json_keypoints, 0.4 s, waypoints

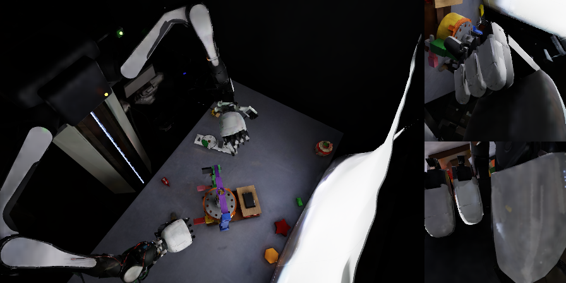R 345 -105 18, -43 36 -83, -64 -77 0, 20, tips 9 93 77, 10 47 82, 20 75 15, 38 74 5, 55 71 -2. L 388 237 148, 17 -37 -91, 61 -69 39, 30, tips 22 -99 76, 22 -42 76, 18 -72 14, 37 -71 3, 52 -70 -7. Camera 555 -161 951, -28 41 -87, 83 56 0
{"right": {"points": [395.7, -147.6, 118.1, 357.5, -89.3, 18.4, 331.6, -120.2, 18.4], "thumb": [9.4, 93.3, 77.0], "index": [9.5, 47.2, 81.5], "middle": [19.6, 74.5, 14.5], "ring": [37.8, 73.5, 5.3], "little": [55.3, 70.6, -2.3]}, "left": {"points": [367.7, 281.0, 258.1, 402.9, 219.3, 158.2, 372.2, 253.8, 138.7], "thumb": [22.3, -98.7, 75.7], "index": [21.9, -42.0, 76.4], "middle": [18.4, -72.5, 13.9], "ring": [36.6, -71.5, 2.5], "little": [51.6, -70.2, -6.6]}}

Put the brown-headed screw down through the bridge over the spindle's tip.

{"right": {"points": [394.8, -148.0, 138.3, 350.1, -97.5, 38.5, 337.3, -112.8, 38.5]}, "left": {"points": [367.6, 281.1, 258.0, 404.3, 217.8, 159.0, 370.7, 255.5, 137.7], "thumb": [22.4, -98.3, 75.6], "index": [22.0, -42.0, 76.4], "little": [51.7, -70.2, -6.5]}}
